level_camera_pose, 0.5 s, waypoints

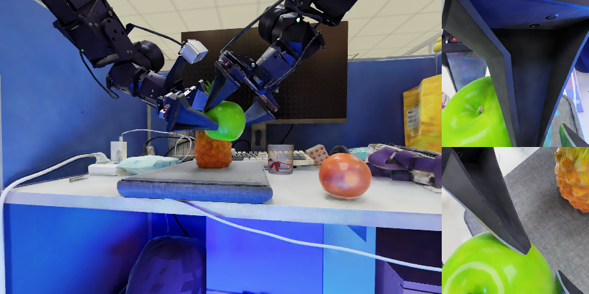R 8 -49 378, -69 65 31, 64 36 68, 77. L -9 -48 373, 92 39 4, -14 42 -89, 88. Camera 99, 0 2 100, 100 0 0
R502488345431565531564536568077 L498488343592539504486542411088

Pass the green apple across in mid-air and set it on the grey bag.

R502488345431565531564536568062 L501490344592540505487543411088
